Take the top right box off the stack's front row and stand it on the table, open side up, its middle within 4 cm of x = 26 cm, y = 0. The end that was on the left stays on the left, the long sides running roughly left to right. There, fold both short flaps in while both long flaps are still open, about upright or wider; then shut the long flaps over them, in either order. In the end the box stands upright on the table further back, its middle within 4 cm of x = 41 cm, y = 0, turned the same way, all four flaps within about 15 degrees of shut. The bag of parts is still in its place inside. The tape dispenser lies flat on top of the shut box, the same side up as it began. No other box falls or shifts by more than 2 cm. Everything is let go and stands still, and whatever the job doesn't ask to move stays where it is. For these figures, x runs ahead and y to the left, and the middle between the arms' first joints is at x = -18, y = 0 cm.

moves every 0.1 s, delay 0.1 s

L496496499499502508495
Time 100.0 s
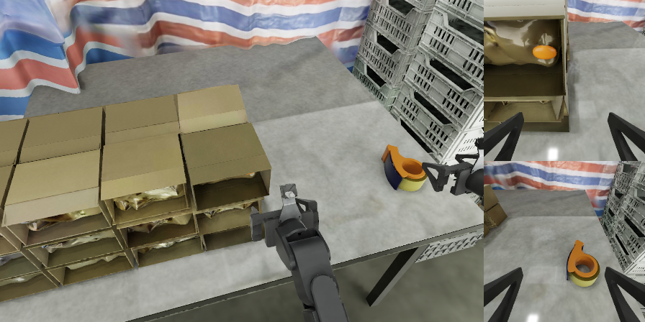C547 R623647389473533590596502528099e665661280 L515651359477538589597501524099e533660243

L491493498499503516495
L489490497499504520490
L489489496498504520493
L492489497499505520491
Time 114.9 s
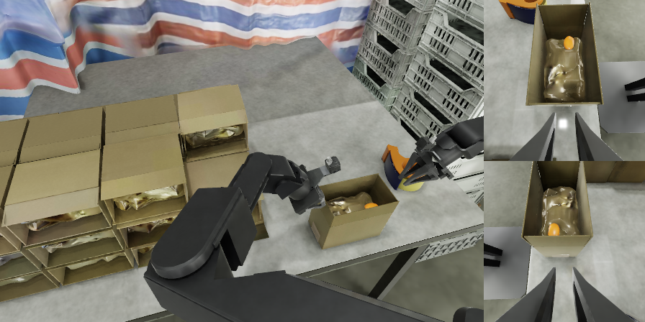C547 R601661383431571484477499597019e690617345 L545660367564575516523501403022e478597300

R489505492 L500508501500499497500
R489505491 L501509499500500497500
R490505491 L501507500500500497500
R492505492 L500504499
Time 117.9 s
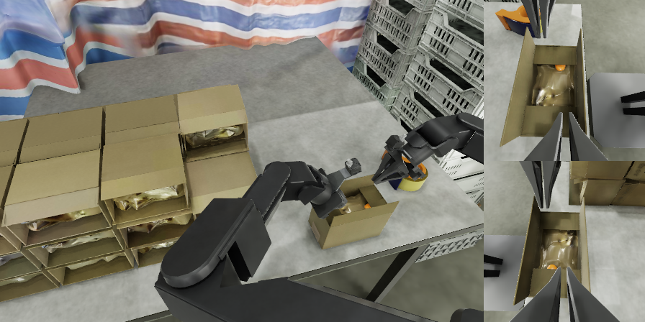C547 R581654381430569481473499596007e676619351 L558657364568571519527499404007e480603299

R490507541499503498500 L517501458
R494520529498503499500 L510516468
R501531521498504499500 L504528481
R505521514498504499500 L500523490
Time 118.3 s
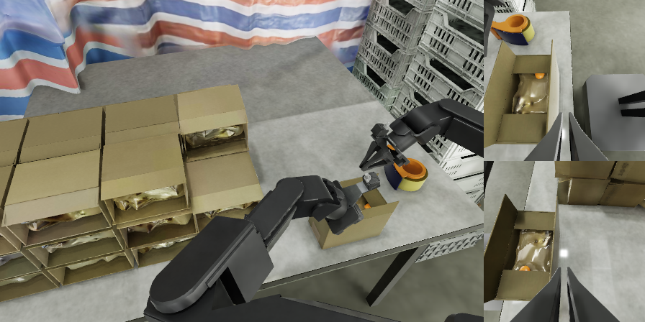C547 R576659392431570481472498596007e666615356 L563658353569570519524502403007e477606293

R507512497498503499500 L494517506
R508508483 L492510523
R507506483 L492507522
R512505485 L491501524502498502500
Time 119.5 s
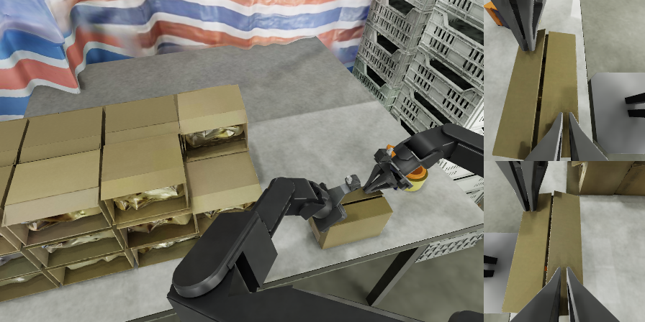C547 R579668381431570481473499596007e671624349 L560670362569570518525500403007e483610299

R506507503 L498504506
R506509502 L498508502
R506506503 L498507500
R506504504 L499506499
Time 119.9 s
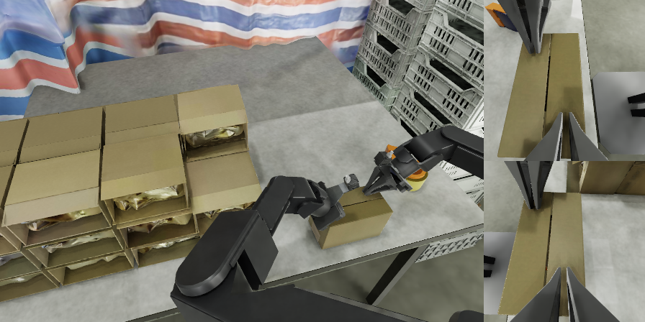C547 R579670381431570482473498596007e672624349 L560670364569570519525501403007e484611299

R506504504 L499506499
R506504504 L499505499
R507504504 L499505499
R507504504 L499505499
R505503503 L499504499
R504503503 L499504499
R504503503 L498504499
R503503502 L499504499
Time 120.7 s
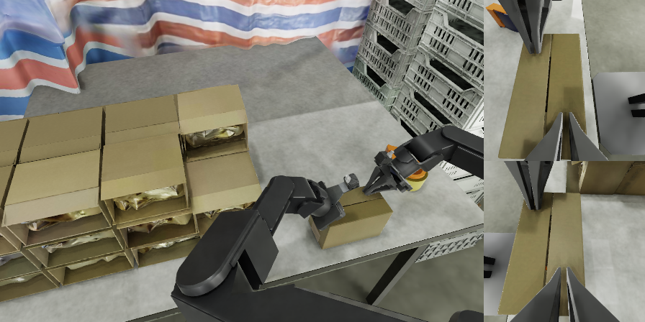C547 R579670381431570482473499596007e672624349 L560670364569570519525501403007e484611299

R503503502 L499504499
R503503501 L499504499
R503502501 L499504499
R503502501 L499504499
R502502501 L498504499
R502502501 L499504499
R502502501 L499504499
R502502501 L499504499
R502502501 L499504499
R502502501 L499504499
R502502501 L499505498
R502502501 L499504499
R502502501 L499504499
R513486505500502498500 L502493491500495500500
R523471509500502496500 L505482483500490500500
R531472516503502495510 L507483475501488498500
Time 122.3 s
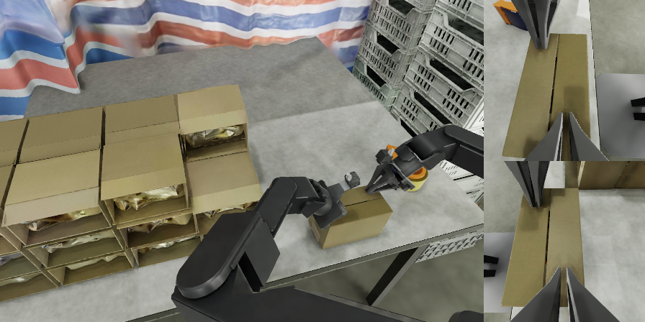C547 R584670382433572482477503597007e674623348 L560670365566571523532501405007e484612298

R522477515505501495510 L508485481504487497500
R504478508504499499507 L509488488504492497500
R503480506504499498512 L510489487504492498509
R511482509504500496511 L505489491504486499509
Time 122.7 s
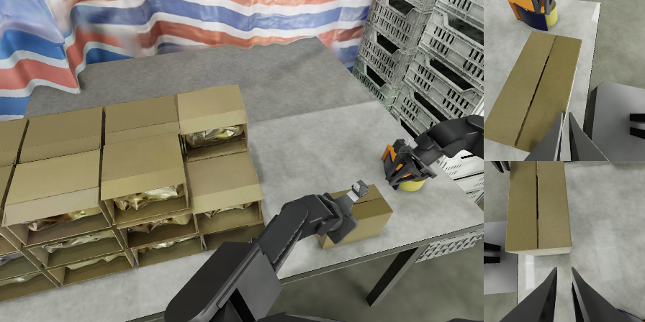C547 R598668389442580487484504599018e682618349 L562669359562569537549502413009e481616288

R509481509504500498506 L506489488503492497506
R509483512504500498510 L509491486503492497506
R511488511503500496510 L504490493504485499506
R505488508503500498506 L508490488502492497500
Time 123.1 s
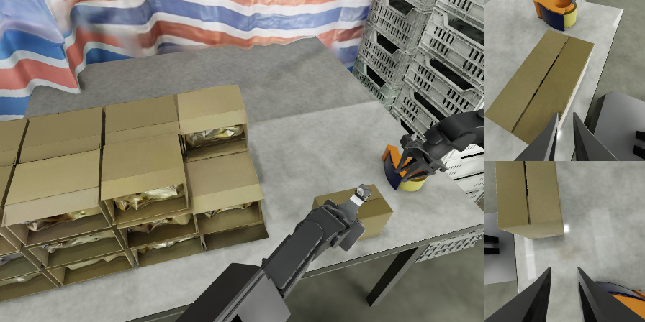C547 R607667393449586491488503599033e686615349 L562669358553567552567505426018e481622281

R510493512503501497509 L513492487503492496507e507517483
R513499513503501495508 L507491496505484498506e513523482
R516504516503502495511 L516496490504484495510
R518507516503502495508 L522497489504486495508
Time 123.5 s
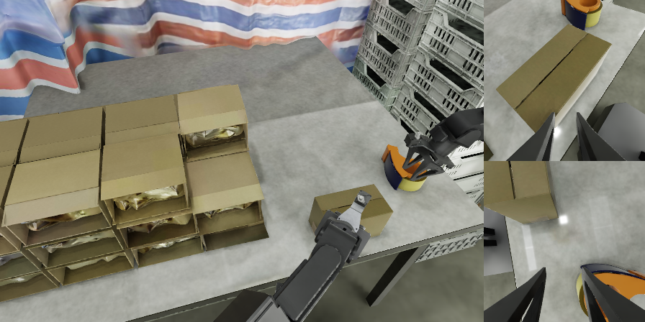C547 R615670397457590495493503600044e687612350 L562670355540565564581507442026e485630274

R516510514502502496510 L517500493504484496512
R513510514502501496507 L515503496504484496509
R512510514502501496510 L517509497503484495513
R510510515502502496507 L514513500503483496510
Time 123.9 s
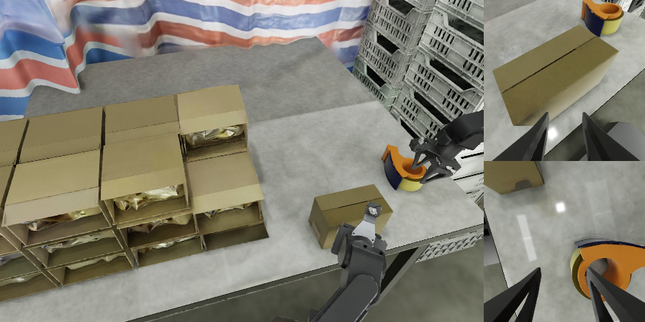C547 R627678402467594498498502600056e688611350 L566672353524560576594506466041e496642269

R499502510 L511520502502482497515
R489494505502498502500 L511524503502482497511
R482489503502496504500 L510524504502482498515
R482488502502496504500 L510525504501482498510
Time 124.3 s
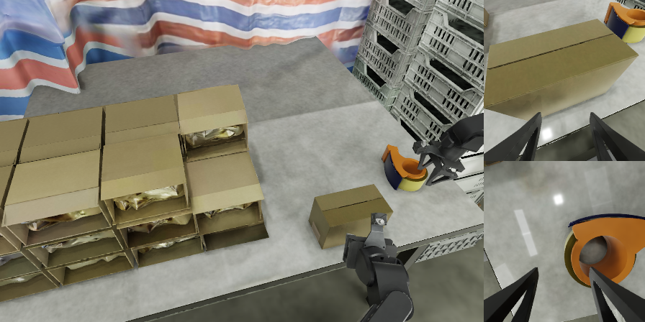C547 R633682405471596499502502600061e688611350 L571680353504556583600503492058e513653265

R482488503502497503500 L507523506502481498515e550519492
R482489503502497503500 L506524506502481498511e552516493
R483491501502497503500 L502521512500485498510
R487494499501498503500 L498516521500490499505
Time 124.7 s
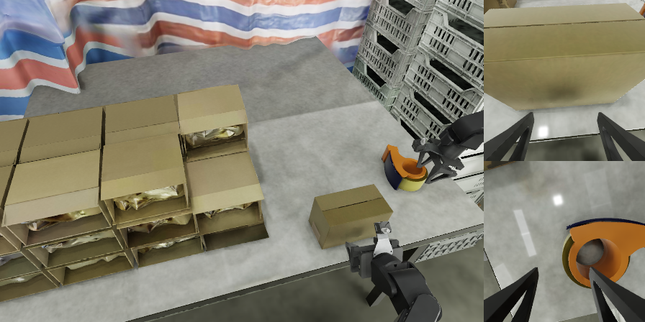C547 R632681406471596499501501600061e687610351 L575689355485554583598500518075e532660263

R493497498 L489504531502494500500
R496499499 L486497536
R497499499 L485489545503499501500
R498500499 L485488548503499501500
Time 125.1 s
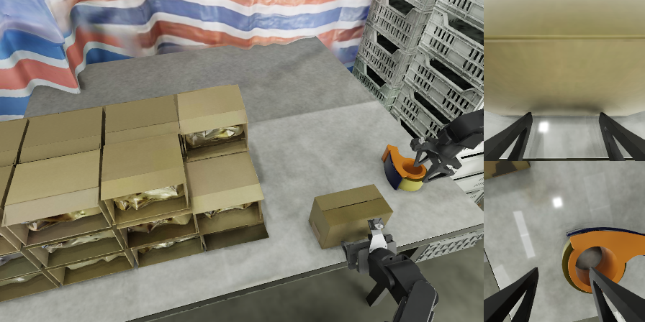C547 R630680406469595500499500600061e687610351 L573695362479556581597500525078e538660268

L486489549503499501500
L485489548503499501500
L485490544
L487490539
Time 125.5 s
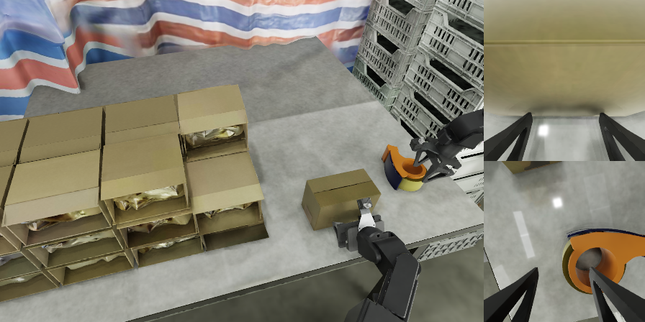C547 R629680405469595500499500600061e687610351 L570695377479555581597500525078e539658279

L488489534
L491489524
L492488521
L492489521
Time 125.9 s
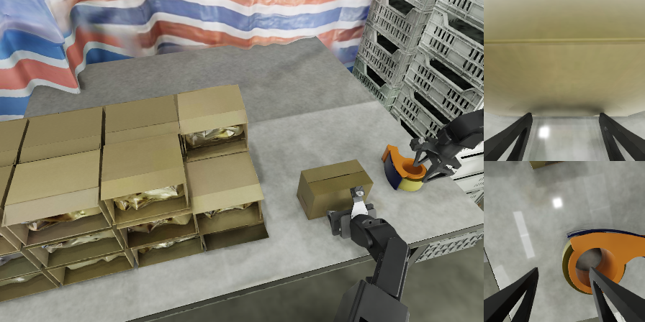C547 R629680405469595500499500600061e687610351 L568695385478555581597501525078e539656285

L492488523
L492486522503500500500
L493487520
L493487519
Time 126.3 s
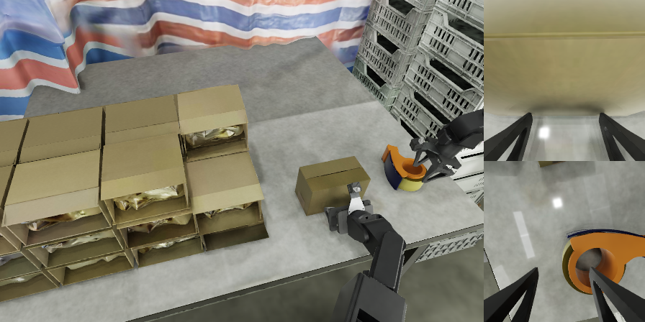C547 R629680405469595500499500600061e687610351 L567695389479555581597501525078e540655288

L493487519503499499500
L494486520503499499500
L494486517e493491516
L495486514503500500500e492492514
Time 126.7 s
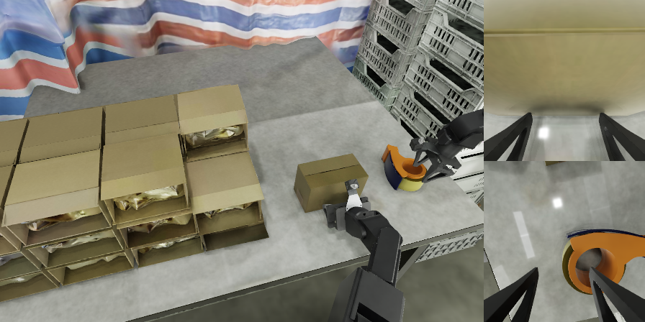C547 R629680405469595500499500600061e687610351 L567696391479556580597500526078e540654290

L495485513504501502500
L493487510503500501500
L493488510
L493487510503500501500
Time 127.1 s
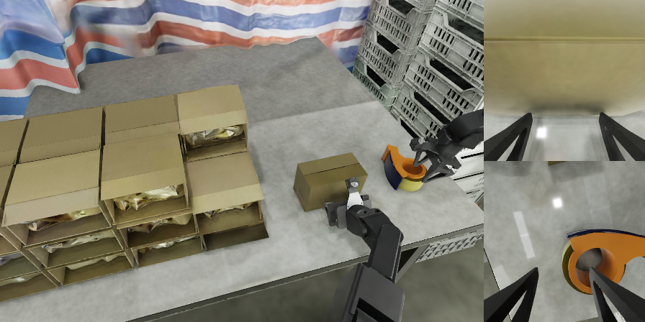C547 R629680405469595500499500600061e687610351 L568695392479556581597499526078e540653292

L493489509
L495493505
L498496502
L500498501
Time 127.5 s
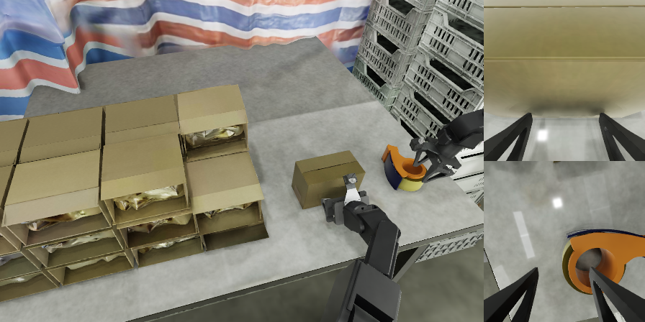C547 R629680405469595500499500600061e687610351 L566693394478554581597500526078e539652294

L501498501
L501498501
L501498501
L501498501
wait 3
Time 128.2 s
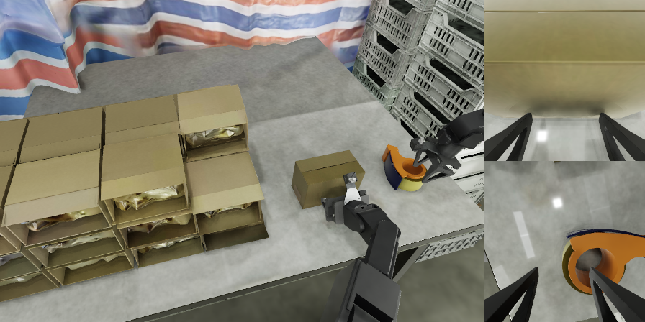C547 R629680405469595500499500600061e686610351 L566692395479554582597500526078e538652293

hold
R498506504 L502496486
R497511507 L504491472
R499512507 L506494471
R506515506499503498500 L503503464
R509519505500503498500 L495499462
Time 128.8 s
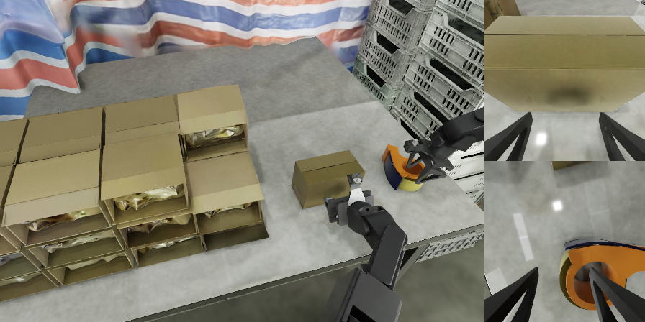C547 R625683407467594500498499600061e683611352 L566686389478552583597499526078e535653289

R509519502499502497500 L492495468
R507520499498501498500 L488495470
R507522500 L485493470
R508520500499502498500 L483494472
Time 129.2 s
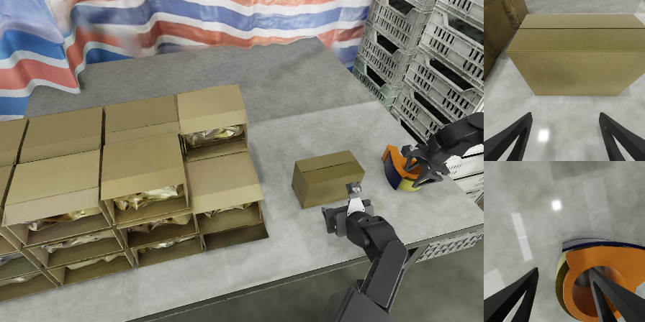C547 R626689407467594500498499600061e680612353 L561682379478552583597499526078e528655281

R508517501499502497493 L480495471
R508515500499502498493 L482494470
R507514500499502498500 L483494472
R507509500499501498460 L481494472
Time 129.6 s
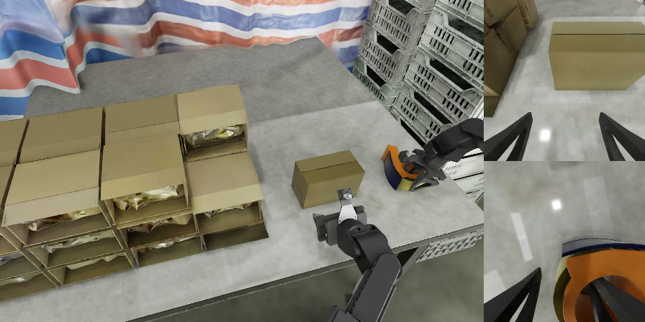C547 R626694407467594500498499600054e678613354 L553678370479552583597500525078e518654274

R507506500499501498460 L480492470
R507504500499501498460 L481493472
R506504500499501498470 L488499482
R506504500499501498471 L498504491
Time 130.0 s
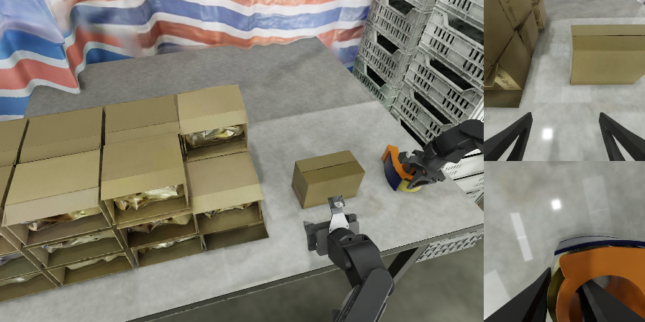C547 R626695407467594501499499600030e677613354 L545673362479552583597500525078e510651267

R506492500499501498471 L501506494
R506481500 L501507494
R503467501 L501507494
R501458504502500503490 L501507494
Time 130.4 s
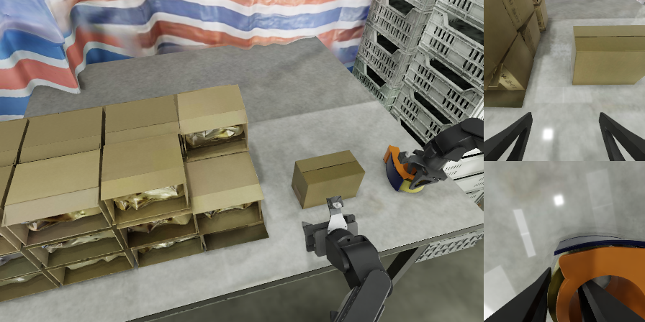C547 R627692406471596498499502600030e678613354 L545673362479552583597500525078e509651266

R500457506503500503490 L501506495
R499469505502499502490 L501503498
R498473505503499502490
R499473505502500502490
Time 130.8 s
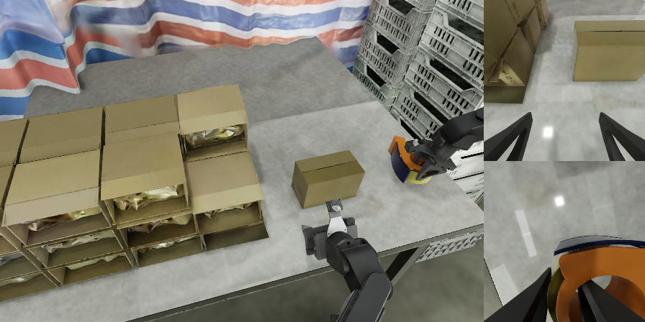C547 R628682406471596497499503600030e684611352 L544674361479553582597500525078e509651265

R500471506503500503490
R501474508503500502490
R501477507503500502490
R499478507503500502490
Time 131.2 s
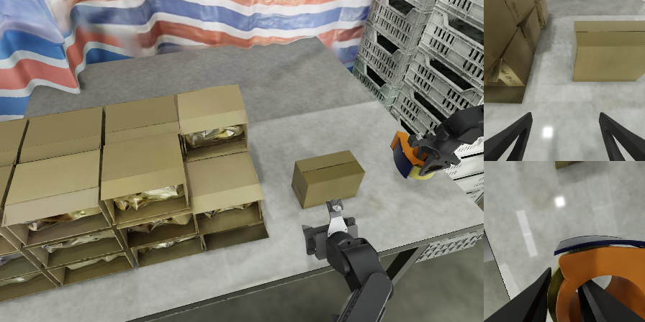C547 R627676405470595497499503600030e686610352 L545674361479553582597500525078e510652265

R500480506
R501480506
R501479507
R501480506
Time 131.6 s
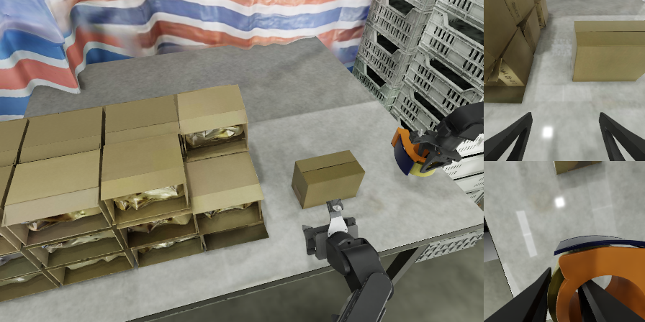C547 R627673405470595497499502600030e686609352 L545674361479553582597500525078e510652265

R501484506
R501487505
R502489506
R502489505
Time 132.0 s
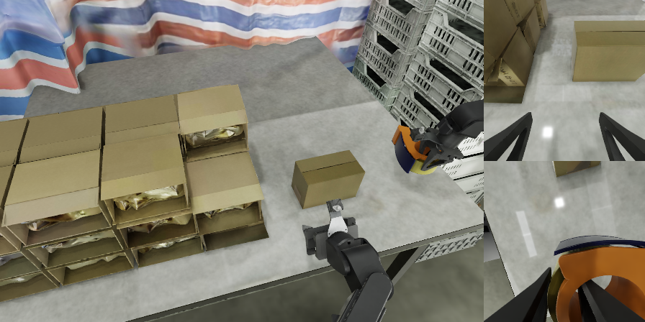C547 R627671406470595498499502600030e687608352 L545674361479553582597500525078e510652265

R502489506
R502489505
R501490505
R499494502
R499498501
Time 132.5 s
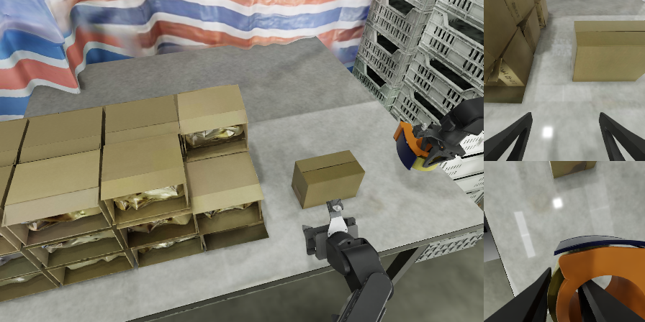C547 R628669407469595500499500600030e688607352 L545674361479553582597500525078e510652265

hold
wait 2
R484483498500506500490
R468466497500512500490
R457471492502508501490
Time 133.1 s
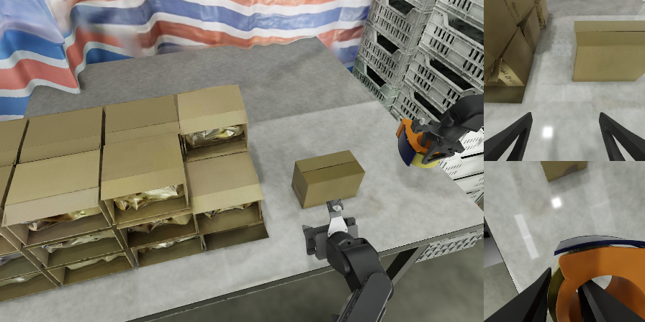C547 R625665408470596501509501600030e688607352 L545674361479553582597500525078e510652265

R455484490501507501490
R454493489500508501490
R465499488500503502490e488502505
R468502488500504502490e488500505
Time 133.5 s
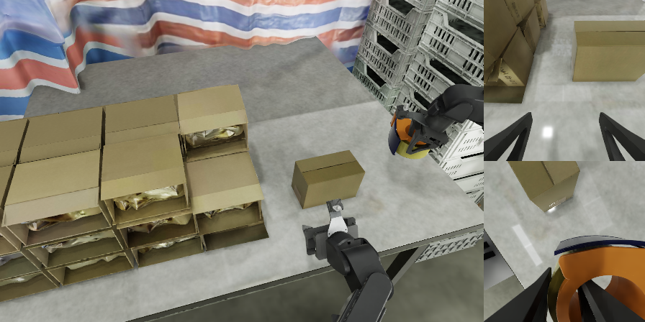C547 R611656408470595508524499597029e684609353 L545674361479553582597500525078e510652265

R471508491499509498490
R461501493500510500490
R464502489
R463503486500502501490
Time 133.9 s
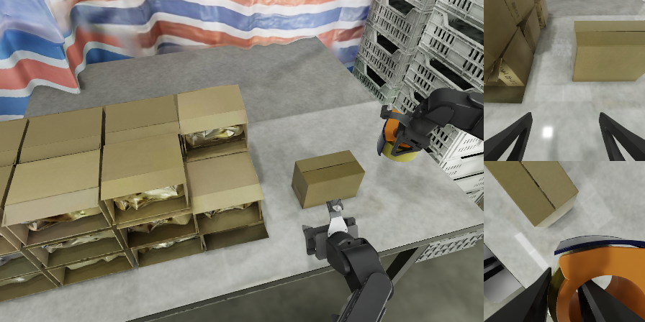C547 R600657406471595511538500593029e678610355 L545674361479553582597500525078e510652265

R467506492500509499490e477503506
R461507490499511500490e472502507
R467505487500503499490
R464498489501503501490
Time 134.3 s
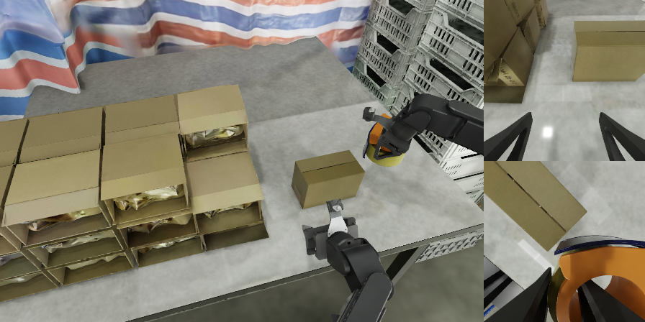C547 R590658404474595514551501586029e670612357 L545674361479553582597500525078e510652265

R465498495501509500490
R459501494500510500490e463500506
R466502492500505500490e471495507
R472503495501506498490
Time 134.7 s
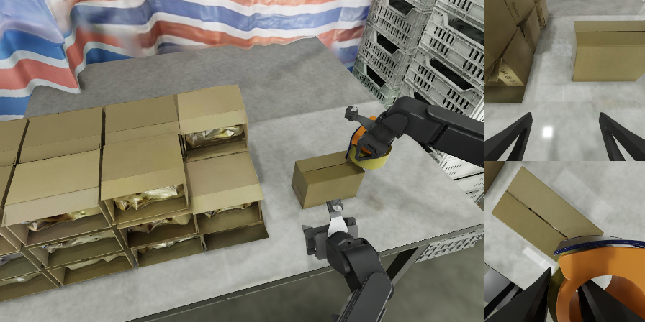C547 R576657402474595518560501580029e659613358 L545674361479553582597500525078e510652265

R472505499500511498490
R462506496500511499490
R467503492500505500490
R471504494500506499490e468493502
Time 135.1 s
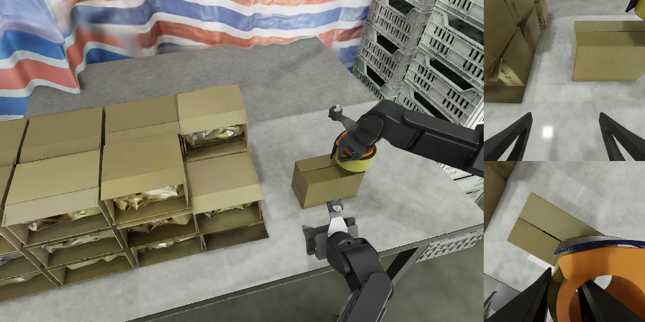C547 R564657401476595521571502571029e648613359 L545674361479553582597500525078e510652265

R475505500500511498490e466490502
R473505500500510497490
R470504494500506499490
R480512495500503499490
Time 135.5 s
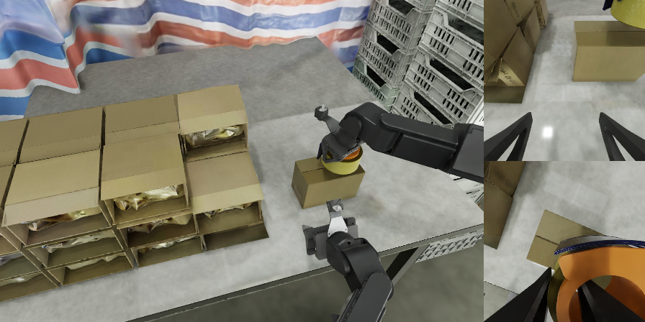C547 R555657400479595523579502561029e637610360 L545674361479553582597500525078e510652265

R494517502501503498490
R500520503500503497490e491499498
R501520500500503497490e492498499
R500516498500501497490
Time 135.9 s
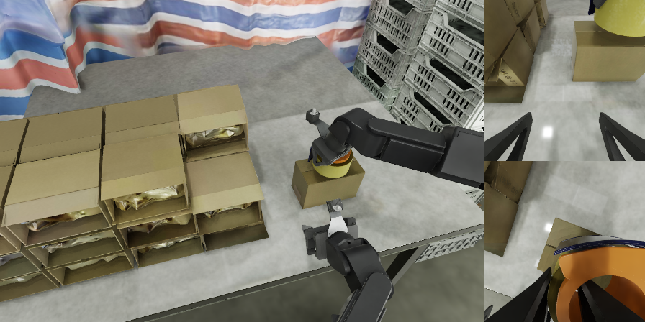C547 R551660400480595525581502558029e631611359 L545674361479553582597500525078e510652265

R498510499
R497511499
R497513497
R498515496
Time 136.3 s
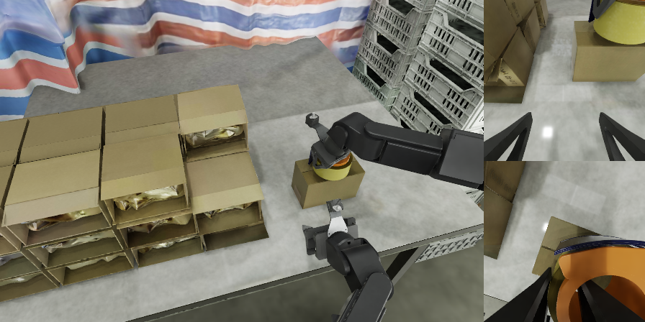C547 R551663401481595526582500558029e630610359 L545674361479553582597500525078e510652265

R499514495
R499512494
R498510494
R498510494e495499499
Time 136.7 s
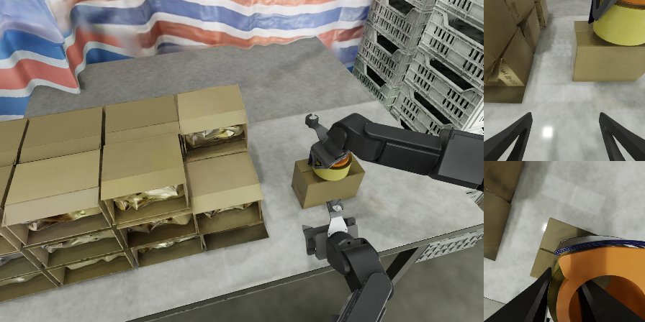C547 R551664401481595526582500557029e630611358 L545674361479553582597500525078e510652265

R498510494e495499499
R500507498
R499505499
R500505499
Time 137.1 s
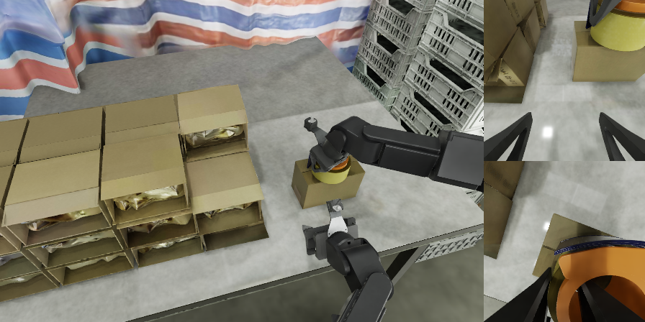C547 R550665400481595525581501558029e630610358 L545674361479553582597500525078e510652265

R501505498
R501503499
R500502499
hold
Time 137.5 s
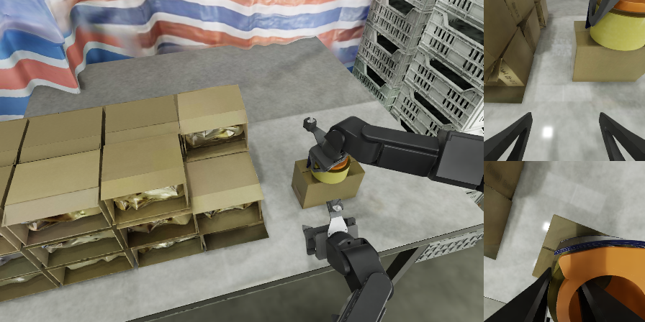C547 R550665400481595525581500558029e629610358 L545674361479553582597500525078e510652265

hold
R501501501500500500526
R501501501500500500526
R501501501500501500523
R500499499499500500505
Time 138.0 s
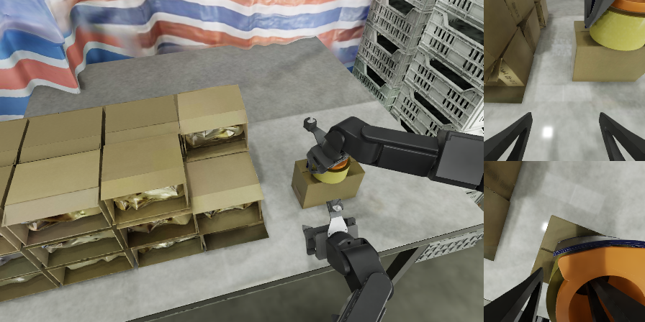C547 R551666401482595526582500558051e629610358 L545674361479553582597500525078e510652265

R499498499
R499499499
hold
R499485499
R499470499
R497459500
